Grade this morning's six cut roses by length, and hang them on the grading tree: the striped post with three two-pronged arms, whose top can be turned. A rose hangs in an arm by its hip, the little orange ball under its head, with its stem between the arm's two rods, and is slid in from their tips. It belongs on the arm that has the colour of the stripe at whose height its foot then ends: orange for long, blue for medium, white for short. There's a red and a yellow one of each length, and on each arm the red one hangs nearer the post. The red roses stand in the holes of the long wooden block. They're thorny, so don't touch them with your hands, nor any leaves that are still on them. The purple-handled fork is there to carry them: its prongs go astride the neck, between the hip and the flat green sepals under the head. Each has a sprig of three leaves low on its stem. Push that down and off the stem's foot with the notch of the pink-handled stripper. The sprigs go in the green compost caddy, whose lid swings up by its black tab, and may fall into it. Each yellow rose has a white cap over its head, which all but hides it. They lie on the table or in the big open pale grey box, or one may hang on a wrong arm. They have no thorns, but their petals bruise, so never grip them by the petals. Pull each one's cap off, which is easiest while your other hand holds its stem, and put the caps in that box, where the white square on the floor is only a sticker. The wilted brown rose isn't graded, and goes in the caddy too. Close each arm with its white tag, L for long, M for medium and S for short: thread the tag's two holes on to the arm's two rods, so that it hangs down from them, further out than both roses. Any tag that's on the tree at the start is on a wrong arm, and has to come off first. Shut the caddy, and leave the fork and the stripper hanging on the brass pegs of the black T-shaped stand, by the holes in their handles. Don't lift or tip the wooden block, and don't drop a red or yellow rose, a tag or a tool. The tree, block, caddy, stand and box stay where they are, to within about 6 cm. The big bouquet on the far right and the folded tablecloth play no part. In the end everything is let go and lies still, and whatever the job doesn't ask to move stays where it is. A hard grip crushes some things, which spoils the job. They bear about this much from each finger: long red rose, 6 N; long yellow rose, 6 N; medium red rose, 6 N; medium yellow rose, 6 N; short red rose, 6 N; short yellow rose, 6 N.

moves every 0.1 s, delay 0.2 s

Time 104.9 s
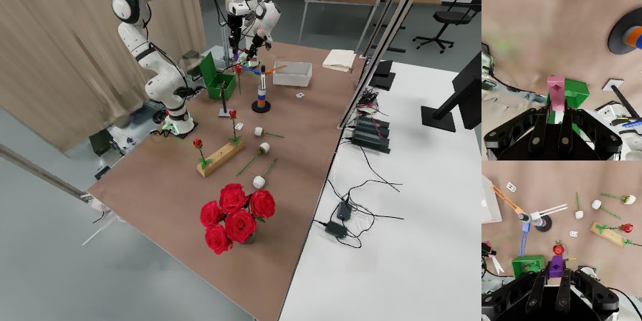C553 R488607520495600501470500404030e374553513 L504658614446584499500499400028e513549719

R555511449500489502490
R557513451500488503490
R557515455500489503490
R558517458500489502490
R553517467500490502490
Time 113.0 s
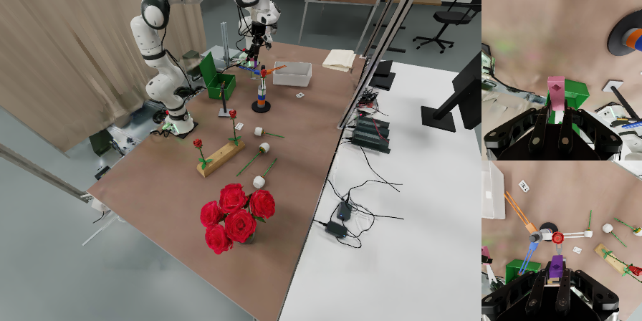C553 R515619525493600499493499400030e404551498 L505658613447585499501499400028e513549719

hold
hold
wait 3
R497494500
R495489500
R490480500
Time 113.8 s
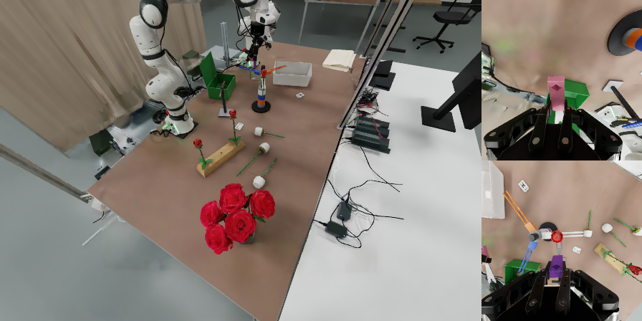C553 R514618525493600499493499400030e402551499 L504658613447585499501499400028e513549719

R486473500
R481475492499499501490
R478479483499498501490
R469486466499497501490
R460491453499496502490
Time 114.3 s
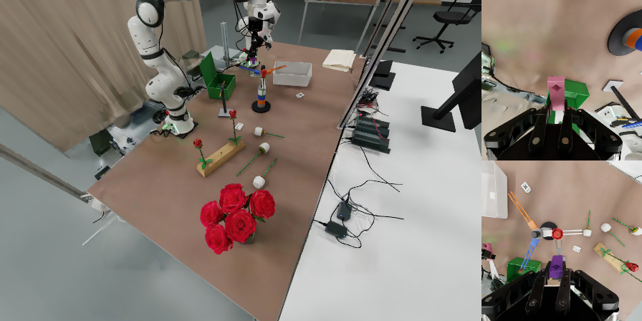C553 R511613525494600500494499400030e398550501 L504658613447585499501499400028e513549719

R447494442498496502490
R438495437497496502490
R432496437497496502490
R429498439496496501490
R428501441497496501490
